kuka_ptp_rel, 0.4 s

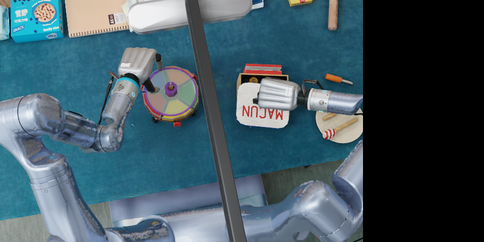R joints 45 -64 -17 -71 -121 74 -11, 352 -266 110, 18 -2 -98, 19 98 1, 13, tips -8 105 112, -23 115 143, -29 85 92, -45 83 82, -60 78 70. L joints -100 -61 7 -120 4 58 16, 417 44 221, -12 -47 -87, 96 -27 2, 49, tips -1 88 123, 15 128 146, 19 66 66, 34 65 59, 50 71 53. Camera -5 43 1221, 28 -4 -96, -15 -99 0

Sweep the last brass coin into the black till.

R: PTP_REL {A1 -2.57, A2 1.42, A3 -0.54, A4 -2.50, A5 -0.76, A6 1.27, A7 -2.71}
R: GRIP(11.9)
L: GRIP(55.5)
